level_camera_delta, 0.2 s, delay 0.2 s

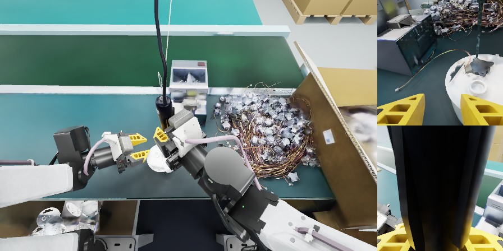R -50 346 198, -64 7 76, 77 -1 64, 26. L -132 479 210, 88 25 41, 38 17 -91, 32. Camera 555, 1 86 51, 100 -1 0

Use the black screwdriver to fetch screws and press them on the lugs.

R501464500508501509474 L499510496496498502501
